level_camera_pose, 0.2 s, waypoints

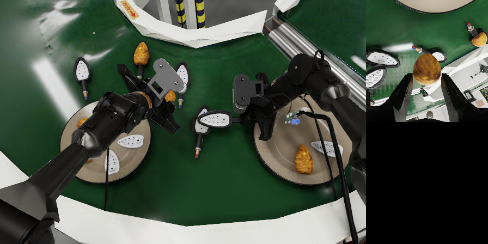R 69 809 424, -50 86 3, -6 1 -100, 14. L -117 739 453, 22 77 60, -64 -35 68, 41. Camera 856, -9 88 46, 100 10 0
R517702356450586503494501400014 L471685363522577560436465568041

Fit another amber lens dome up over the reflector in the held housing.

R517702356450586503494501400000 L486686361540586532465482592026
